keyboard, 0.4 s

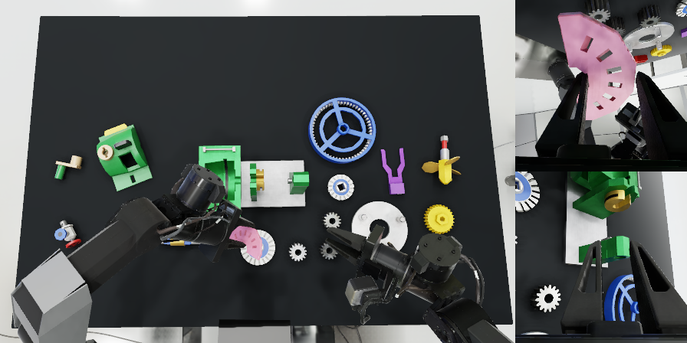R 140 658 -36, -81 41 41, 1 -69 73, 21. L -25 689 -34, 64 75 -16, 43 -18 89, 35. Camera 853, 0 99 14, 100 0 0

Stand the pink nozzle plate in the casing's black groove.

R> a37 r4 s8 i6 q14 l5 x1 L> x35
